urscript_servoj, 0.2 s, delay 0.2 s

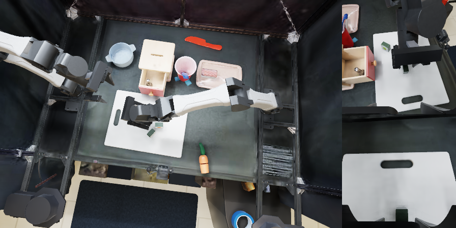R joints 14 142 124 -35 12 15, -114 120 47, 6 63 -78, 100 -9 1, 51. L joints -16 52 58 -52 -2 -2, -57 238 210, -15 -68 -72, -98 21 0, 74. Camera -294 -23 954, 23 1 -97, 9 -100 1
servoj([0.2473, 2.4760, 2.1668, -0.6083, 0.2111, 0.2564]) # right
rq_move(78) # right
servoj([-0.2771, 0.9015, 1.0145, -0.9120, -0.0374, -0.0395]) # left
rq_move(0) # left

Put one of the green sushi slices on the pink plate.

servoj([0.2432, 2.5040, 2.1532, -0.5738, 0.2088, 0.2526]) # right
